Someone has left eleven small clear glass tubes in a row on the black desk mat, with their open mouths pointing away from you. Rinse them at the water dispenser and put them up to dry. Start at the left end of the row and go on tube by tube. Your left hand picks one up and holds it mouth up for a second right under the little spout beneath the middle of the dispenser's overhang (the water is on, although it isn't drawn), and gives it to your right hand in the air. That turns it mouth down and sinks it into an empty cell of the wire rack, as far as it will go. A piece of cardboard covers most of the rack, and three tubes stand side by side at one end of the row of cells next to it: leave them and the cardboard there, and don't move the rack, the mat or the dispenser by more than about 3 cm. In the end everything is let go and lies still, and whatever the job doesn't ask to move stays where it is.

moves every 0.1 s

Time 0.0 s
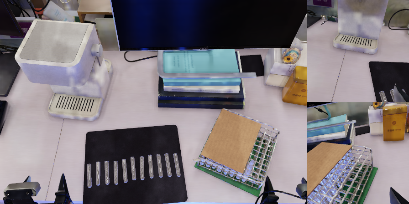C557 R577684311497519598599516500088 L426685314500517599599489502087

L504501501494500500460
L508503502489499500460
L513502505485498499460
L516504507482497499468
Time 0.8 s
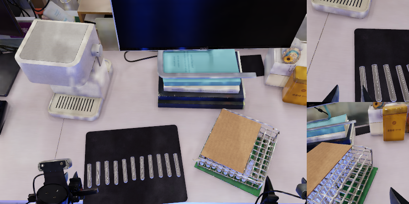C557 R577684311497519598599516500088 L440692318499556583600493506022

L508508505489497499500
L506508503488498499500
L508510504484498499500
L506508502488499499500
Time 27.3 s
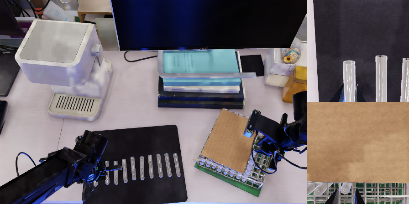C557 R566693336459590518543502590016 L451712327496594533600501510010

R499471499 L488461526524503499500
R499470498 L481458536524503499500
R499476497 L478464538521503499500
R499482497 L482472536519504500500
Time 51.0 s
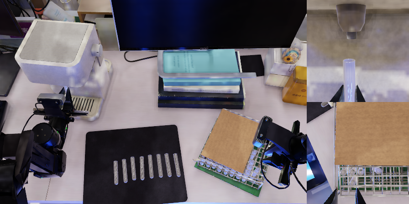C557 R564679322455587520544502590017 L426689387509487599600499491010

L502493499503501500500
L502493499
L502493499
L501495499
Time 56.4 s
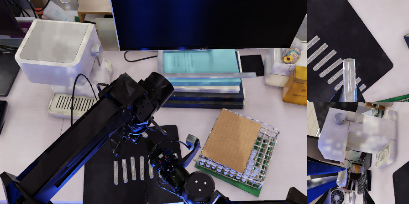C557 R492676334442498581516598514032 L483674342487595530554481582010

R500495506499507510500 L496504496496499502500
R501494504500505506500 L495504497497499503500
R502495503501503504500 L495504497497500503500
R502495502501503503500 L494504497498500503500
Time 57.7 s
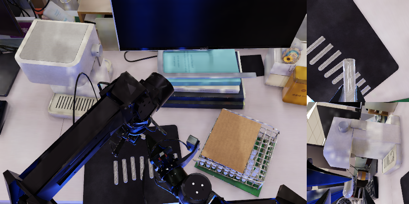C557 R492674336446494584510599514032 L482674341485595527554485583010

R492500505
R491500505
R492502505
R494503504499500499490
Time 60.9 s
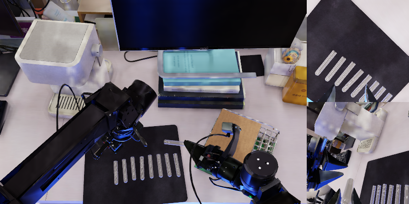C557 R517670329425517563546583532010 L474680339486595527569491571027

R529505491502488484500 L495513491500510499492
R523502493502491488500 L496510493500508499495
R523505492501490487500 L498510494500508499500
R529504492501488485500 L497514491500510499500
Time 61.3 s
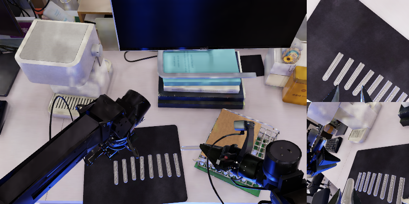C557 R527669327422528556555574540010 L471686335487595527577493564021

R523502494501491488500 L498511493500508499500
R523505491501489488500 L499511494500508499500
R530505491502488486500 L498514492500510499500
R523504493501490489500 L498512492500508499500
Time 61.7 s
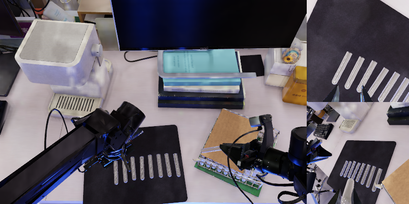C557 R538668326422539549561563548010 L468691332489596526583495555021

R523507491500489489500 L500511493500508499500
R530507491501487486500 L499515492500510499500
R523505492501490489500 L500512493500508499500
R522507489501489490500 L501510495500508499500
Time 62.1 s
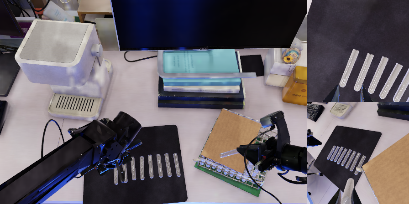C557 R549669325424550542565551556010 L467697329490596527588496547021

R529507491502487488500 L501510495500510499500
R523506492501490491500 L501508496499508499500
R519507491501489490500 L502507497500509499500
R522509493501488486500 L502509497500510500500
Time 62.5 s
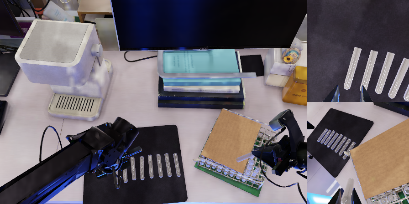C557 R558671323428560534564539566010 L466700327492596526593498537021

R516508494500491490500 L502507497500507500500
R512509493500490490500 L503505498500508499500
R513509494501489488500 L503506498499510499500
R511508495500492491500 L503504499499508499500
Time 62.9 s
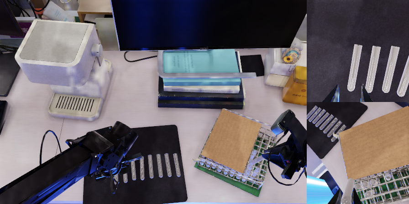C557 R564674322435571528561527574010 L466703326493596526596500527021

R508509494500492490500 L502504499499508500500
R508510495500490488500 L502505499499510500500
R506508496500492491500 L503505499499508499500
R503508496500492491500 L503504500500506499500
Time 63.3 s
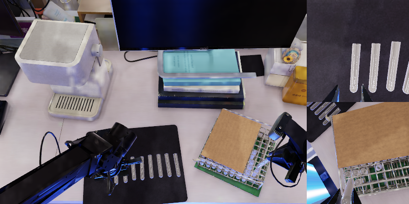C557 R567677322444579525557516581010 L466704325494597525598502517021

R502509496500491490500 L503503500500505499500
R502508496500492490500 L503503499500505499500
R502508496500492489500 L503503500499504499500
R502509497500491488500 L503503500499504499500
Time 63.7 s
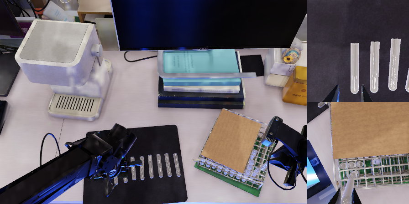C557 R568680321454586521549506587010 L466705325494597525599503512021

R501507497500492491500 L503502500
R501506497500495494500 L503501500
R500504497499498498500 L503501500
R499503497 L503501500
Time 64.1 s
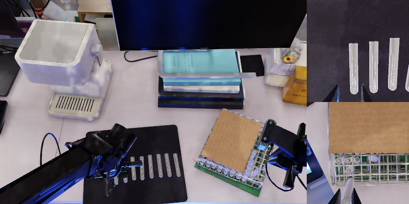C557 R569681322460589520545500589010 L466706325495597525599502511021

R499502497 L502501500
R498502496
R498502496
R498502496
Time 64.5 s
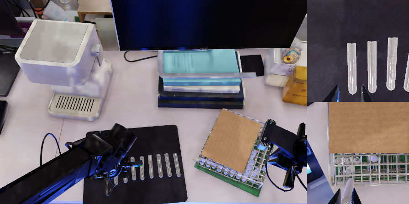C557 R569681322460589520545500589010 L466706325496597525599501510021

R499501496
R499501497
R499501498
hold
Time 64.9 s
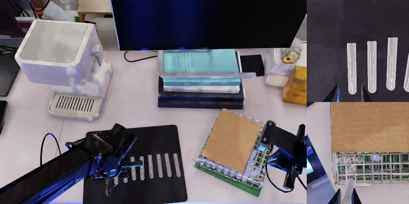C557 R569682321460590518545502590010 L466706325496597525599501510021

hold
hold
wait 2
R501500500
R502501500
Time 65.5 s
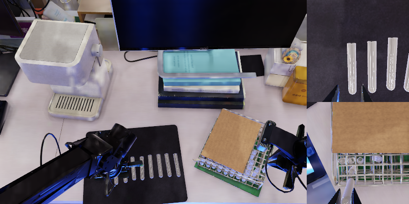C557 R568682321459589518544502590010 L466706325496597525599501510021

R502502500
R501503501
R500505501
R500506502
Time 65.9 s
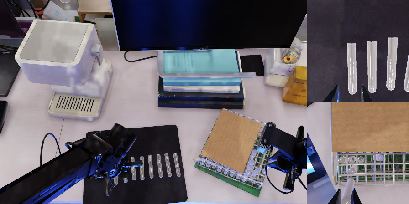C557 R569683320459589517544503590010 L466706325496597525599501510021

R501507502
R501507502
R500505502
R501505502
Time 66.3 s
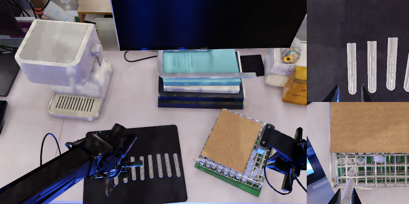C557 R568685320458589518544503590010 L466706325496597525599501510021

R502507501
R502506501
R502503501
R502501501
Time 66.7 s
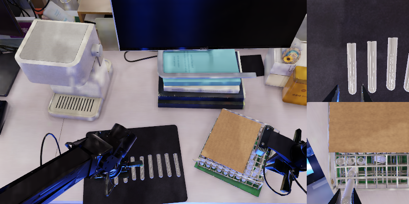C557 R568687320458589518544503590010 L466706325496597525599501510021

R502501501
R502501501
hold
hold
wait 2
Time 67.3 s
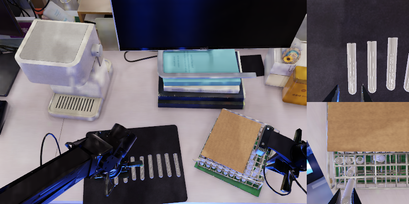C557 R569687321459589518544502590010 L466706325496597525599501510021

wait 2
R500504500 L499505501
R500508500 L499511503
R500512500 L499516505
R500515501 L500518506501499499500
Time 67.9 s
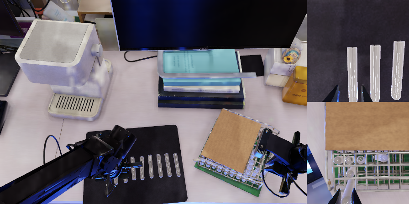C557 R569691320459589518544503590010 L466711326496597524599502511021

R500516501 L500516505
R500515501 L501514505
R500512501 L501509504
R500510502 L501505503
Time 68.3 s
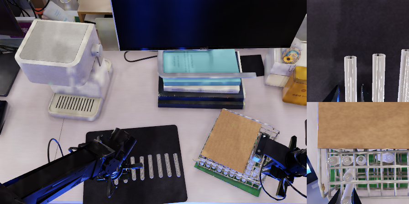C557 R569697320459589518544502590010 L466715327496597525599501511021

R499506502 L500502502
R499503501 L500503502
R500501500500500500508 L500503502500500500486
R500501500500500500508 L500502502500500500486
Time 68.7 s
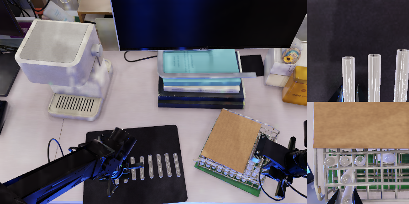C557 R569698320459589518544502590014 L467715328498597525599499511012

R499500500500500500506 L497502501500499502495
L496503500
L496502501
L496502501
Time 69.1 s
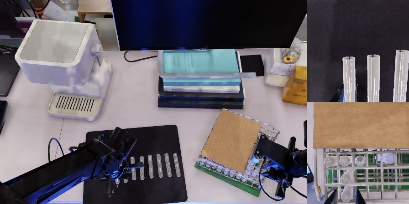C557 R569698320459589518544502590017 L467715328498597525599499510010

R500496500 L496496501503500502500
R500492500 L495491502506500502500
R500482500 L490479506514500502500
R500474500 L489467511520502500500
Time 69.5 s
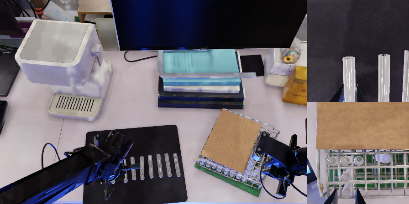C557 R569694321459589518544502590017 L463712328496594534599501511010

R499469499 L480460524523503500500
R499468497 L471459532523503500500
R499475496 L469467533520503500500
R499482496 L475475530517504500500
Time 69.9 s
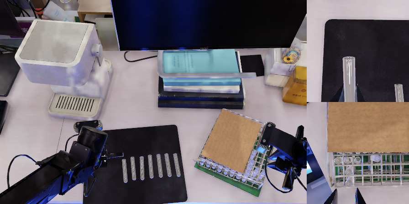C557 R569684321459589519544502590017 L452700338496582557600498509010

R499486497 L478480528515504500500
R500490498 L488484520511504499500
R500493499 L489484522512504499500
R500494499 L485484526513504499500
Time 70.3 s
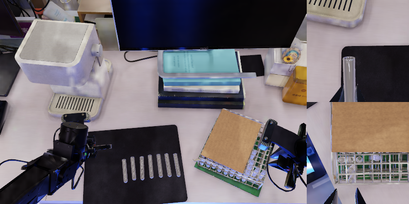C557 R569680321459589518544502590017 L444697346497574567600498506010

R500494499 L480481531516503499500
R500496499 L489485523512504499500
R500497499 L490487524512504499500
R500498500 L487486529514504499500
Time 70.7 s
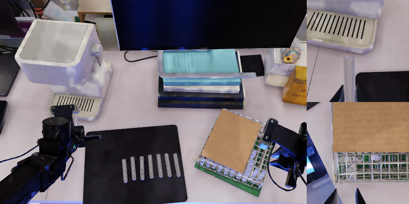C557 R569679321459589518544502590017 L437694355499564577600497504010

L482484534516504499500
L491485525513504499500
L493485526515505500500
L491484532519505500500
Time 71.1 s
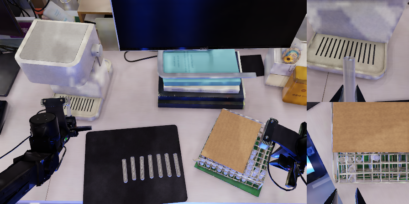C557 R569679321459589518544502590017 L430693365500552586600496502010

L492485527516504500500
L496483527519504500500
L497483529522505500500
L498484521517504500500
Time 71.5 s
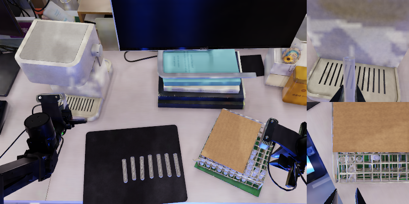C557 R569679321459589518544502590017 L426692374502535594600496499010

L501482519519504500500
L502483520521505500500
L501485515517504500500
L503481514518504500500
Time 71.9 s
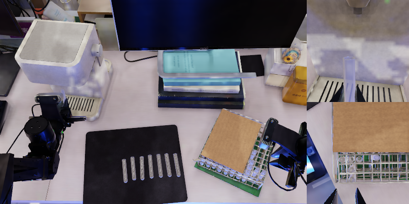C557 R569679321459589518544502590017 L425691380504518598600496497010

L505481514519504501500
L504485512517504501500
L504483510517504500500
L504483509517504500500
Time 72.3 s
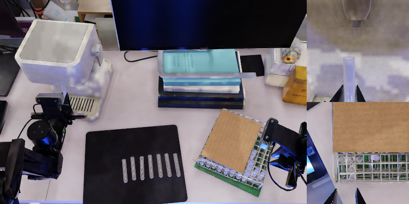C557 R569679321459589518544502590017 L425691384506501600600498494010

L505484508516504500500
L505484507515503500500
L505486507513503500500
L505487504509503500500
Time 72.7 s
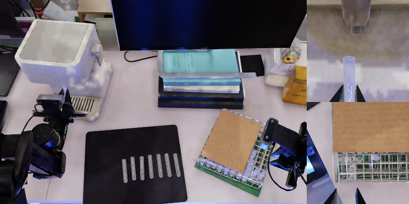C557 R569679321459589518544502590017 L426690387507488599600499493010

L505488501505503500500
L505489500504503500500
L504490500503502500500
L504490500503502500500
L504490500503502500500
